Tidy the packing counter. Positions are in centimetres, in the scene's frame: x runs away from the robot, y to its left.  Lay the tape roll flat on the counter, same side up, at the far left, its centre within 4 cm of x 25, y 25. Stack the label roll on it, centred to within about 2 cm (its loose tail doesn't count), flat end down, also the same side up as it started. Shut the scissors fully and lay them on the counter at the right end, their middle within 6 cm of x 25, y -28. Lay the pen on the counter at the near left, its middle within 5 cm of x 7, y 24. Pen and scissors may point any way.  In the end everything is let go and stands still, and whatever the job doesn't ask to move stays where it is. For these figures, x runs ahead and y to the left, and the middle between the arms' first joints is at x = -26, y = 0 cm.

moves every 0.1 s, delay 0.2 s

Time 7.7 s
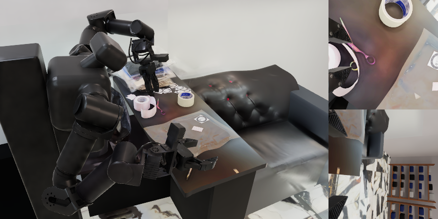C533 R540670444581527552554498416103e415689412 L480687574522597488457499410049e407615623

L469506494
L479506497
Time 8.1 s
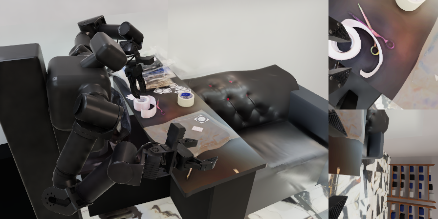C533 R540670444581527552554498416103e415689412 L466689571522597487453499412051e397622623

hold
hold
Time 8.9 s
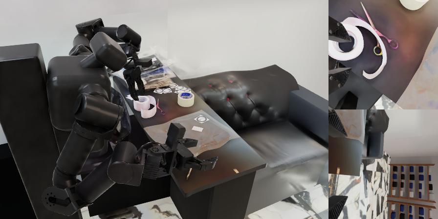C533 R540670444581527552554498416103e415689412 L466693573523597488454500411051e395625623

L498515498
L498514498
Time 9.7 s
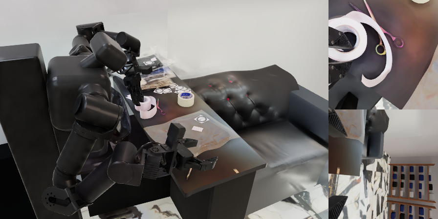C533 R540670444581527552554498416103e415689412 L465701572522597488454499411025e393627623

L500500500500500500476
hold
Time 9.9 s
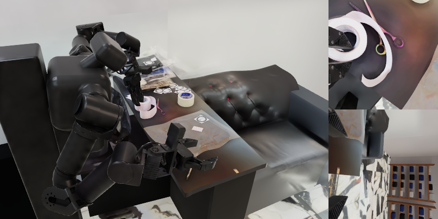C533 R540670444581527552554498416103e415689412 L465701572522597487454499411025e393627622

hold
hold
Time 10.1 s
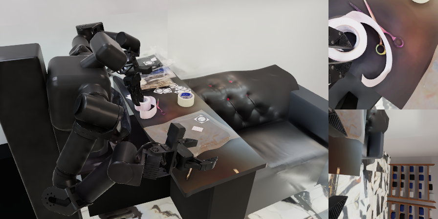C533 R540670444581527552554498416103e415689412 L465701573522597487454499411025e393627622

hold
L500491499
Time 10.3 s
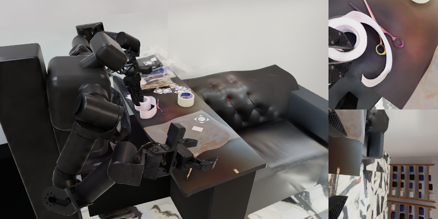C533 R540670444581527552554498416103e415689412 L465701573522597487454499411025e393627623

L500481499
L504467503
L506458504
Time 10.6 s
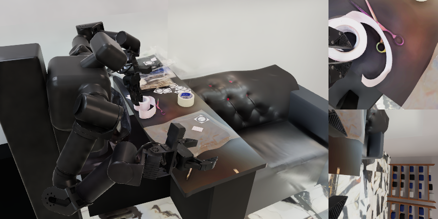C533 R540670444581527552554498416103e415689412 L464698571521597487454498411025e394626623

L527463509
L545473512
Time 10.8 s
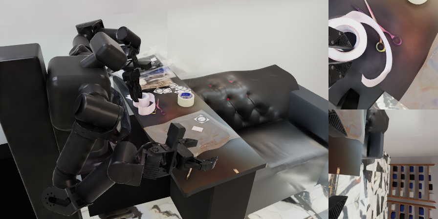C533 R540670444581527552554498416103e415689412 L464690571520597486454497411025e396623623

L556485514
L559494514
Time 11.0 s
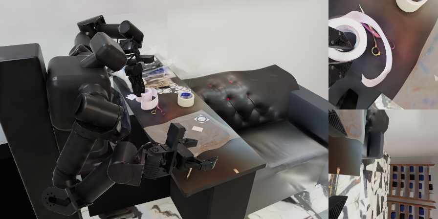C533 R540670444581527552554498416103e415689412 L473685574522597487454498411025e402618623

L559499512
L559500511
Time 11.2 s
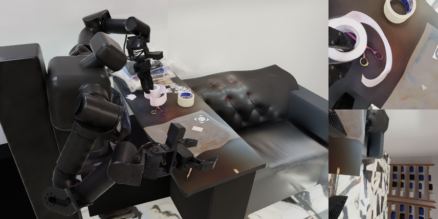C533 R540670444581527552554498416103e415689412 L485683577523597487454499411025e411612623

L559500511
L559500511e545480484
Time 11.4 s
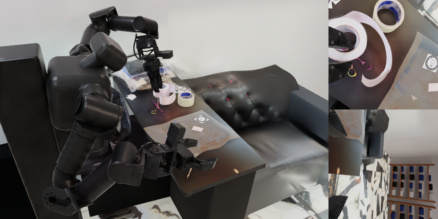C533 R540670444581527552554498416103e415689412 L497683579523597487454499411025e420608621

L557501510e542480481
L555500513
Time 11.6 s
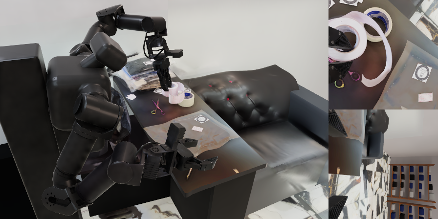C533 R540670444581527552554498416103e415689412 L509683581522597486454498411025e429605618

L538506508
L519516503
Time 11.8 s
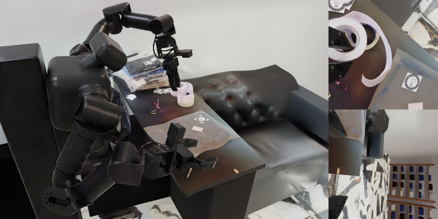C533 R540670444581527552554498416103e415689412 L521683584523597487454499411025e437602615

L506517501
L501513501
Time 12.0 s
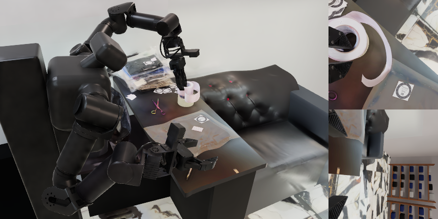C533 R540670444581527552554498416103e415689412 L525686585523597488454499411025e441602613

L500506501
L500502501
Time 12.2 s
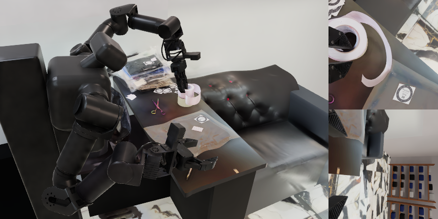C533 R540670444581527552554498416103e415689412 L526689584522597487454499411025e442603613

hold
hold
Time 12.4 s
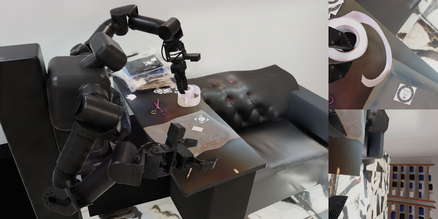C533 R540670444581527552554498416103e415689412 L525689584522597487454499411025e442604613

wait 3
R498502507498500503500 L501500501500500500521
R497504515496499505500 L500500501500500500521
R494503532493497509487e552506481 L500489500500500500519
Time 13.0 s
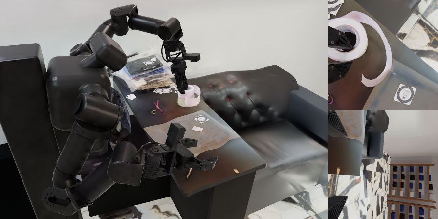C533 R540671445581529551554499416103e417689411 L526689585522597488454499411026e442604613

R492506543490497514487e586509485 L499478499500500500508
R489500547487495512478 L496461506499498496500
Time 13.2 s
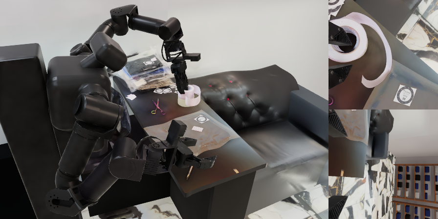C533 R538674450577538551555501416102e425690408 L525689585521597488454499411043e442603613

R497498531489498509483e576459440 L497472506499498496500
R490507541485498517490e584410410 L494467511499496495500e477486504
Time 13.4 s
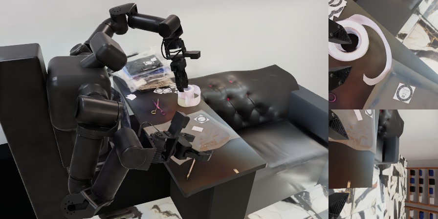C533 R537674457574544551556501417092e435690404 L525684585522597487454499411045e441602613

R482513556481495523487e605371409 L476470524497491490500e446501518
R474526564477495530490e626346433 L466469542497486482500
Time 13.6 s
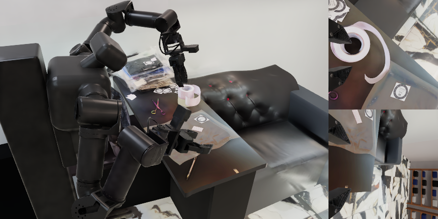C533 R538672465572547552559498419079e448683394 L523678586525596486457498410045e434600615

R473540553475496531486e620380476 L457476548494484480500
R482546522474502526490e590416501 L473485526495491488500
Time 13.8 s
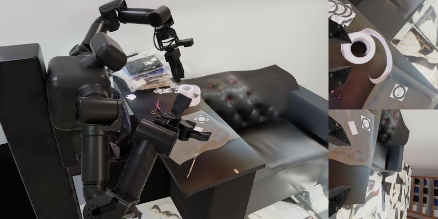C533 R534668482563551559568500427072e463670385 L517671595538592489465502406045e420604619

R485545521472501522494e584450533 L475484526496490488500
R483538534476494516495e576474553 L468481534497488485500
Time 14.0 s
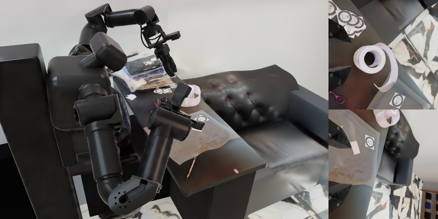C533 R529673490553563557571503430065e477659384 L510669602547587488474501404045e407612623

R477528553481484511500e570487568 L461479541494485482500
R472519565487476505500e558492570 L471482531495488485500
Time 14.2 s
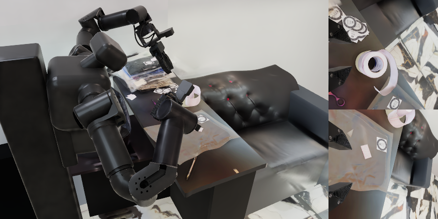C533 R527680494544576548571503430063e489655391 L504665609556582491481502402045e396621622

R471512566494474500500 L479487522496492489500
R473509559498476500500 L488492511498496493500
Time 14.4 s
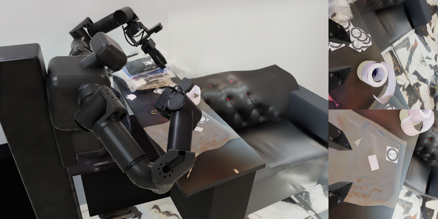C533 R521684507532582547582501443061e500654403 L497662616565575494491500400045e386632620

R471511557498476501500 L493494506499497496500
R472511557499476500500e516496557 L497497502
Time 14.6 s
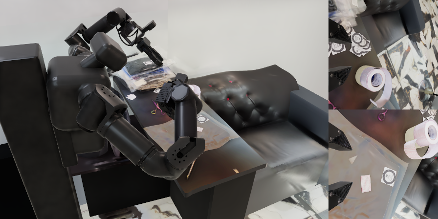C533 R515687519524583550591500458061e507654416 L495660619569572495494499400045e382637618

R471511556499475500500e512494556 L499498501e493494498
R472510555498476500500 Le493492499
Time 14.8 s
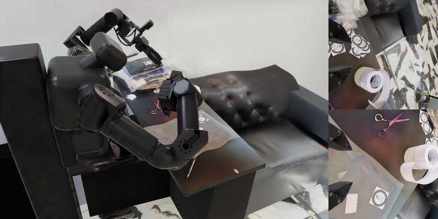C533 R509689531514584553597500474061e510654427 L494660619570571496495499400045e381638618

R471509556499476500500 L499504499
R470509554500478501500 L499503498
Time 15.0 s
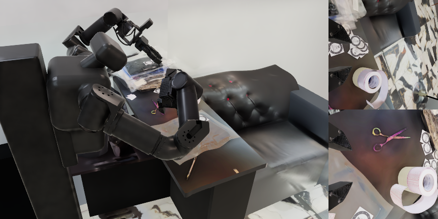C533 R504692542505584553600499492061e511654440 L494659620571570496496499400045e380637617

R469509551500481502500e498487542
R476512541499488500500e500482531
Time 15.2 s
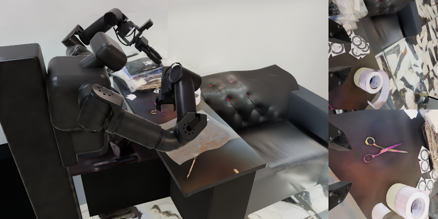C533 R499694553496584554600500508061e510654451 L494660619570571496496499400045e380637617

R481514533499494499500
R488514524 Le495493499
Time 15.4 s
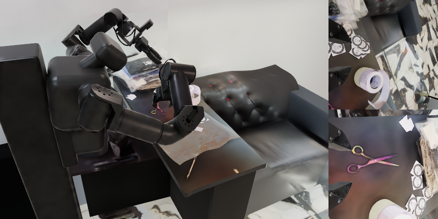C533 R494696562490584553598500518061e510652458 L494660619570571496496499400045e380637617

R490511518 Le494492499
R495506509e502491506 L499504500
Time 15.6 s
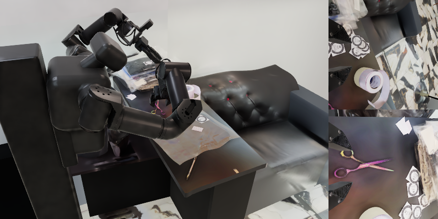C533 R491699568490585552598500519061e509651462 L494659619571570496495499400045e379636617

R497502502e504490500
R505501499
